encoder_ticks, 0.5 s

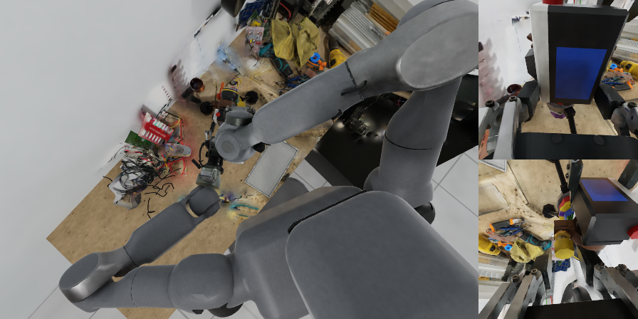R joints -107 -84 90 115 18 -36 -68, 412 -15 317, 49 -24 -84, 45 89 0, 36. L joints 14 -24 67 -133 -49 -10 -39, 411 45 243, 80 -55 -23, -56 -83 1, 62. Camera 172 95 1094, 11 -5 -99, -39 -92 0
825,1090,3068,3354,2249,1636,1277,36,2208,1776,2815,535,1494,1929,1600,62

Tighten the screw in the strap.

840,1125,3074,3366,2236,1709,1279,37,2208,1776,2815,535,1494,1929,1600,22
